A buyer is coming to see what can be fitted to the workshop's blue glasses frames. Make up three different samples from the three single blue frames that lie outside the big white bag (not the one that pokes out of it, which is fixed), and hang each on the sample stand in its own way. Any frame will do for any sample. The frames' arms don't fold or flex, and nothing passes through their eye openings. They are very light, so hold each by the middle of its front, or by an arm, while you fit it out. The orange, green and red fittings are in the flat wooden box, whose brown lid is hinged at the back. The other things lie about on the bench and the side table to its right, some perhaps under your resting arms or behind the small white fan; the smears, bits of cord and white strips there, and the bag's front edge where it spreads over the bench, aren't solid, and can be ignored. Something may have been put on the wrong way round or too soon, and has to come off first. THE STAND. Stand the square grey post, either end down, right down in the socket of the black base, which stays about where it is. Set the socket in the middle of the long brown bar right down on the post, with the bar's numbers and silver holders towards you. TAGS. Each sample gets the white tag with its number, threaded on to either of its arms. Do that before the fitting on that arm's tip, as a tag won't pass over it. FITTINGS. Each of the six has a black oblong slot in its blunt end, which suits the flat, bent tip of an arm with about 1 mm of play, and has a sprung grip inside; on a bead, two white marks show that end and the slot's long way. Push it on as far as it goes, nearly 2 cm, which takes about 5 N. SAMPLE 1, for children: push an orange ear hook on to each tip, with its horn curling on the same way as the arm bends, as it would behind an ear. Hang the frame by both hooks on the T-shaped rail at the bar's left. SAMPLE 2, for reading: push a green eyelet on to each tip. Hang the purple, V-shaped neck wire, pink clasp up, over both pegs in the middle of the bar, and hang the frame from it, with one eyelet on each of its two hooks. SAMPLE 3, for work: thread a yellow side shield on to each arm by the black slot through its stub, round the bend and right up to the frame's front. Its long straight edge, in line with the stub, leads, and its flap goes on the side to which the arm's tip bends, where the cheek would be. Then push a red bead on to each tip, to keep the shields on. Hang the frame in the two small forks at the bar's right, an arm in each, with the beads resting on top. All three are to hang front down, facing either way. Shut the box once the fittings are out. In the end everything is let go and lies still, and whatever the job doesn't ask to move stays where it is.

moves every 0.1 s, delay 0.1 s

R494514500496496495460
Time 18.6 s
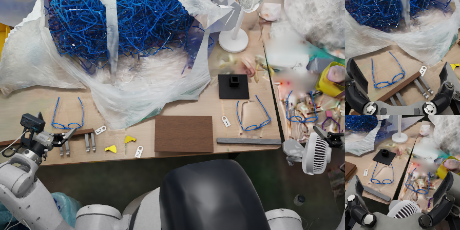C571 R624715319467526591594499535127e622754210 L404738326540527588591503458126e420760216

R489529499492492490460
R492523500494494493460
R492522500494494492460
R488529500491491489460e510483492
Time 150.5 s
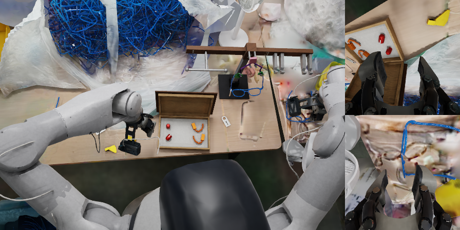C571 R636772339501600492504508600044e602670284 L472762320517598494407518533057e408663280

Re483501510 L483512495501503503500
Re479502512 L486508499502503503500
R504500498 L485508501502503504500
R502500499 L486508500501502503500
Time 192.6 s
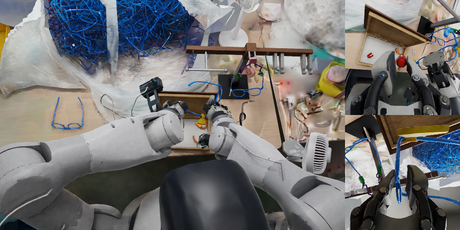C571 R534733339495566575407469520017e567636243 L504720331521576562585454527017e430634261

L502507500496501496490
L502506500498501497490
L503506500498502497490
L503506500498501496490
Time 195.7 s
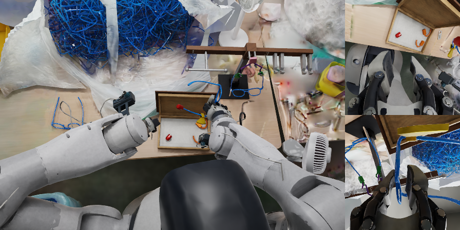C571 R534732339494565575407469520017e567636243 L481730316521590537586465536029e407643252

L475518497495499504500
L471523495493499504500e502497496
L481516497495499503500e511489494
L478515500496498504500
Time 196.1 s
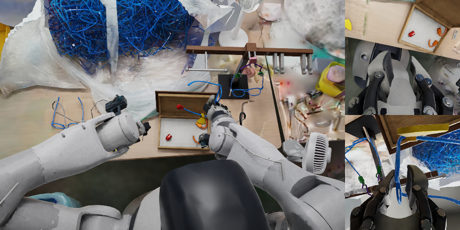C571 R534733339494565575407469520017e567636243 L473738314517594530588472539029e406644252

L475519499495499504500
L471524497493499504500e506496503
L481516499495499503500e513490501
L478515500496498504500
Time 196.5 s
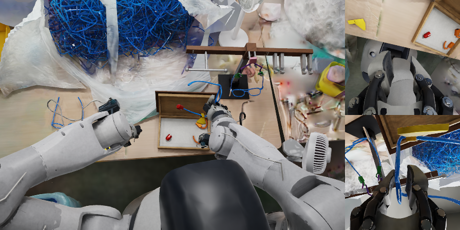C571 R534733339494565575407469520017e567636243 L464746312512597522589480540029e408643253

L475519500495499504500
L471525497493498505500
L481516499496498503500e510496508
L481516499496499503500e511495509
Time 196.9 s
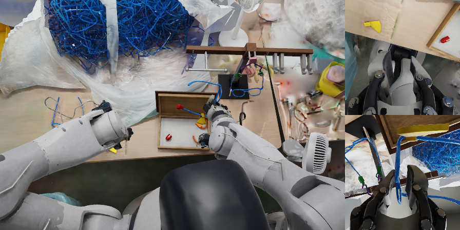C571 R534733339494565575407469520017e567636243 L455754311506599514590488542029e410643256

L474521500494499504500
L472524499493498504500
L480517499495499503500
L484514500497499503500
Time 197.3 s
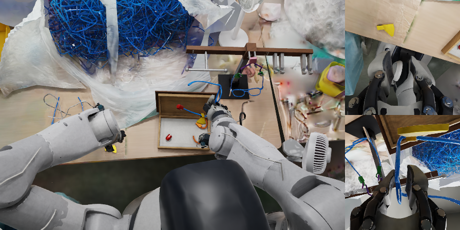C571 R534733339494565575407469520017e567636243 L448761310502600507590495543029e412643260

L484513502497499503500
L485513502497499503500
L488510503498499502500
L490508502498500501500
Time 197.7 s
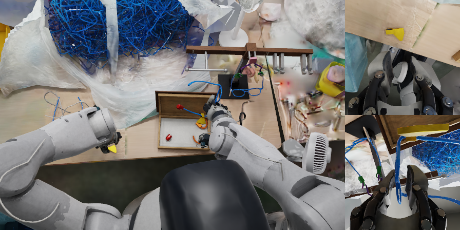C571 R534733339494565575407469520017e567636243 L442767309499600501590501543029e413645265

L491506502
L492505503499499502500
L493505503
L493504502
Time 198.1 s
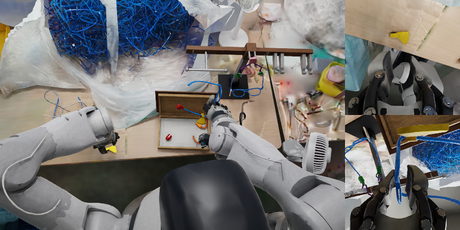C571 R534733339494565575407469520017e567636243 L439770309498600499590503543029e413646267

L493504502499500501500
L494504503
L496502503
L497500502
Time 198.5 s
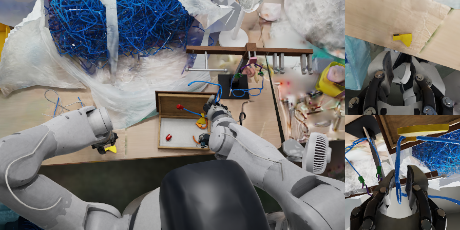C571 R534733339495565575407469520017e567636243 L438771309497600497590504543029e413647269

L497500502
L497500503
L498499503
L498499503
L498499503
L498499503
L498499503
L498500502
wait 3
L499512501500499501529
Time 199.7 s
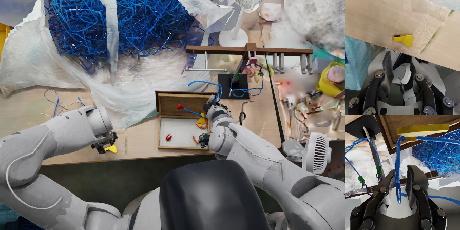C571 R534733339495565575407469520017e567636243 L437771309497600497590504543029e413647269

L499522501500498501529
L500525499499499501517
L500520499
L500512499
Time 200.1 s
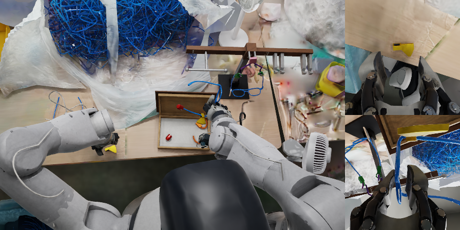C571 R534733339495566575407469520017e567636243 L436779310495600498589505545057e413651274

L500509499
L501510500
L501510499
L501508499
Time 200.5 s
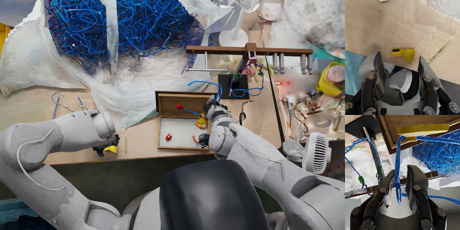C571 R534733339495566575407469520017e567636243 L436783310495600498589506545057e413654277

L501506500
L501505500
L501504500
L501503499
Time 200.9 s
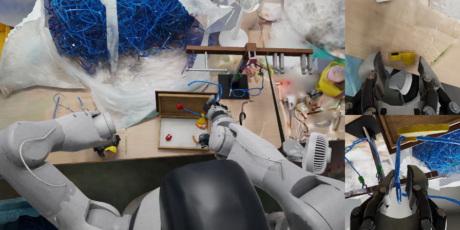C571 R534733339495566575407469520017e567636243 L436785310495600497589506545057e413655279

L500503500
L500504500
L501504500
L501503499
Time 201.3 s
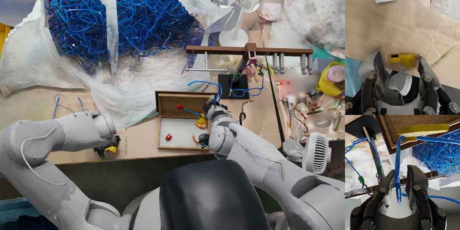C571 R534733339495566575407469520017e567636243 L436787310495600497589506545057e413656279

Le496503499
hold
hold
hold
